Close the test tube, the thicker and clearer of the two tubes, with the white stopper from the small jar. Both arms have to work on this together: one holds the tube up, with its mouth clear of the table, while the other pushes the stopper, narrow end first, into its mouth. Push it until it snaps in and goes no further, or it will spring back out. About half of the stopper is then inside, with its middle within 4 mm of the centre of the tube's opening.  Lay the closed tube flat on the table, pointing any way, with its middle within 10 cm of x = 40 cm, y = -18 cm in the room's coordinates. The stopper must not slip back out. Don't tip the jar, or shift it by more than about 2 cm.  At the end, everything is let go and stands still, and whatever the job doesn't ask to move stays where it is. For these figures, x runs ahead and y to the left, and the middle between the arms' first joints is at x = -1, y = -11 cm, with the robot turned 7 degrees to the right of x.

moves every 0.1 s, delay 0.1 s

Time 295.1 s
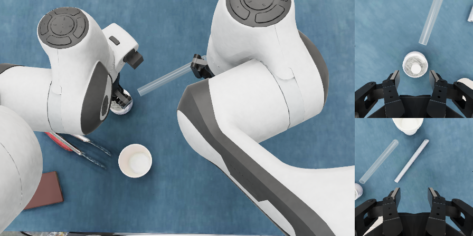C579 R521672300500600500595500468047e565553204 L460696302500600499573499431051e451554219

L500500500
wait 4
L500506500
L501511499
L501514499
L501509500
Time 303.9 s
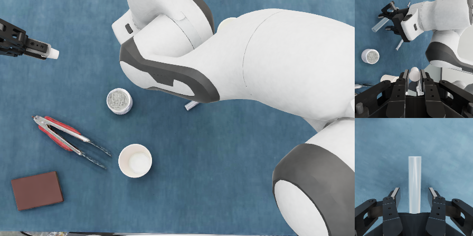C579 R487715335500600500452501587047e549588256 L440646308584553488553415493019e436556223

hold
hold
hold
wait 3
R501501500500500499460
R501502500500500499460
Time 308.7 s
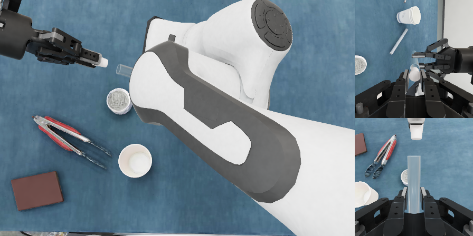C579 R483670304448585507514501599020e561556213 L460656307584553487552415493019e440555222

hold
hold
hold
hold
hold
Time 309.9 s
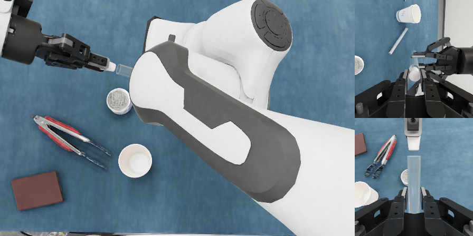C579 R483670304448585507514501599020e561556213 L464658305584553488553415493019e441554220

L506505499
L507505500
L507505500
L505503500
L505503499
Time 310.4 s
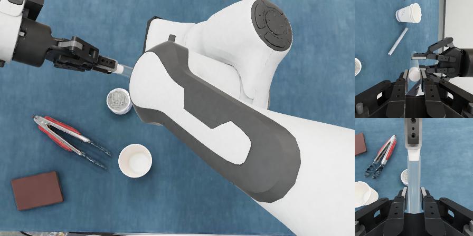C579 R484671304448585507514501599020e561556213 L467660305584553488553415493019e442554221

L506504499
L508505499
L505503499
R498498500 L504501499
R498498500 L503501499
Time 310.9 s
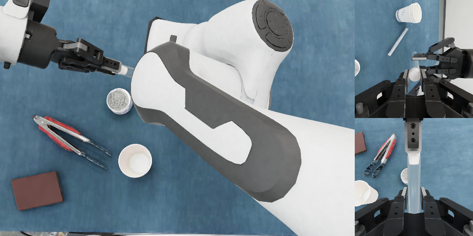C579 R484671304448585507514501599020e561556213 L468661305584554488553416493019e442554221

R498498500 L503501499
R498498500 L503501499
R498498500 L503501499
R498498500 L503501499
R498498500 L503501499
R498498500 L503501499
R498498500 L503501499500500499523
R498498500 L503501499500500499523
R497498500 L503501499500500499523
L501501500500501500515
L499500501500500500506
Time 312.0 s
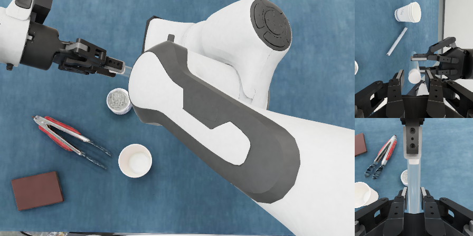C579 R483670304448585507514501599020e561556213 L469661305584553488552415493042e442554221

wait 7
L499499500
L498498500
L491494501
L485490502
R507502497500499497490 L476484503
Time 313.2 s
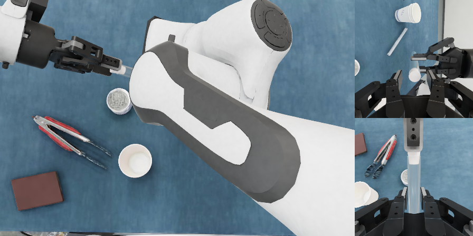C579 R483670304448585507514501599020e561556212 L465659305584553488552415493042e441554221

R513504495500498495490 L472482503
R517505494500497493490 L469481504
R509502497500498496490 L482489502
R516504494500498494490 L483489503
R526507490500496491490 L480486503
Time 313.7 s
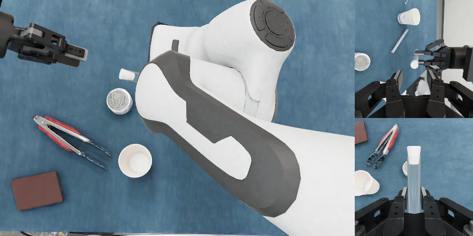C579 R489673301455589505510499600020e561555210 L454652307584553488552415493042e439555221

R534509487499496487490 L468479505
R519504493499498492490 L480487502
R518506494500497492490 L497498501
R526510491500495490490 L506504500
R533512488500496488490 L502501501
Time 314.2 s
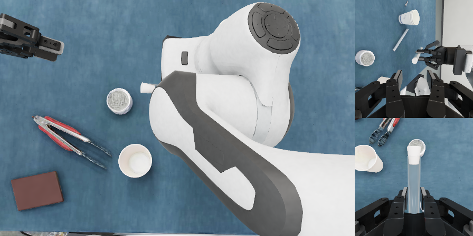C579 R503677296471596501501499600020e560554206 L446647308584553487552415493042e437555222

R529514490500496488490
R527518490500495487490
R526519491500496488490
R522523494501496489490
R519527495501495488490
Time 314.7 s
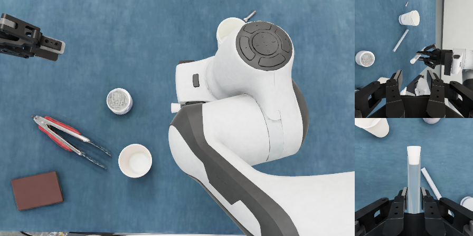C579 R516686291491600500493500600020e561554206 L446647308584553488552415493042e438555222

R517529495500496488490
R512529498500498494490
R509530500
R507532499
R505528500
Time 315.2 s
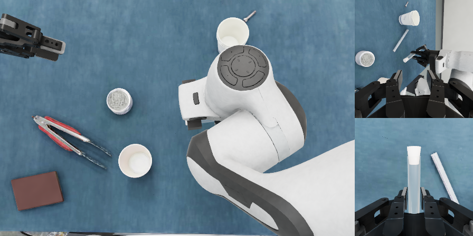C579 R523702288501600498489502599020e564557218 L446647308584553488552415493042e438555222

R501520502
R499516502
R499514501
R500511502
R500508502
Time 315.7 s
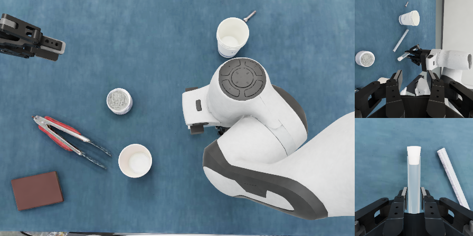C579 R523711288501600499489501599020e567561229 L446647308584553488552415493042e438555222

R500507502
R499507501
R499507501
R499507501
R500505502
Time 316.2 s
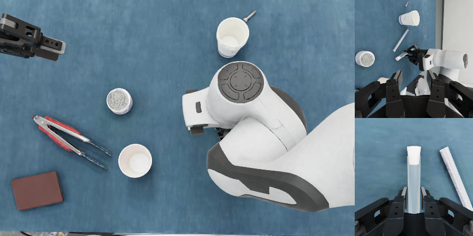C579 R523714288501600499489501599020e567563232 L446647308584553488552415493042e438555222

R499503501
R499500502
hold
hold
hold
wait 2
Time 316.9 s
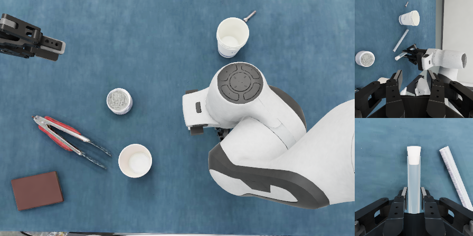C579 R523715288501600499489501599020e567563233 L446647308584553488552415493042e438555222

R499500500500500500518
R499500500500500500518
R500500500500500500518
R500500500500500500510
hold
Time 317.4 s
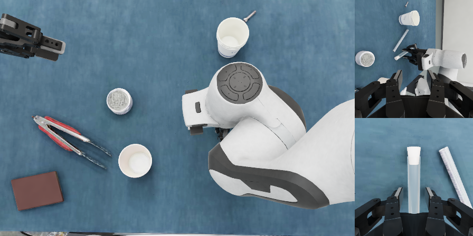C579 R523715288501600499489501599038e567563232 L446647308584553488552415493042e438555222

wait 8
R500494500
R500488500
R500471499
R500459498
R501450497
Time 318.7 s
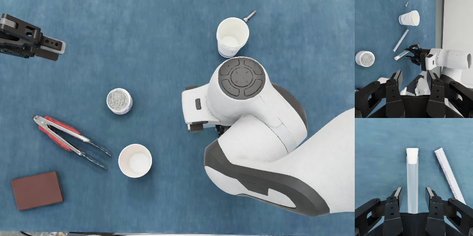C579 R523705289501600500489500599039e566560224 L446647308584553488552415493042e438555222

R500449497
R500461497
R500471498
R500489499
R500496500
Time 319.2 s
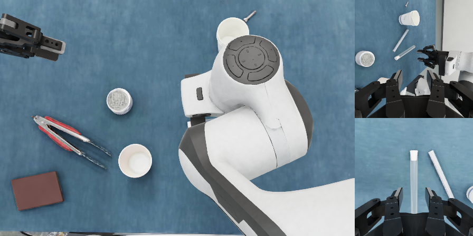C579 R523687289501600499489501599039e560554203 L446647308584553488552415493042e438555222

hold
hold
hold
hold
hold
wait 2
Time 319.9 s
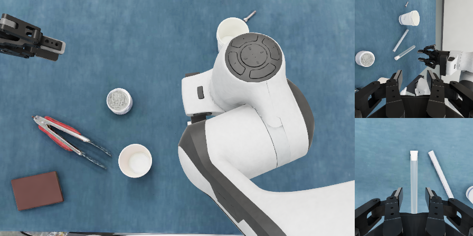C579 R523687288501600499489501599039e560554203 L446647308584553488552415493042e438555222

hold
hold
hold
hold
hold
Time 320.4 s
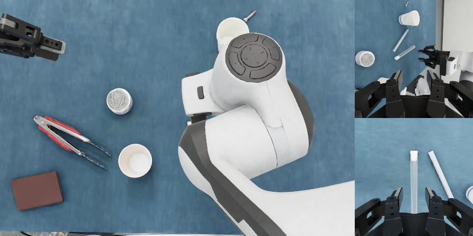C579 R523687288501600499489501599039e560554203 L446647308584553488552415493042e438555222

done
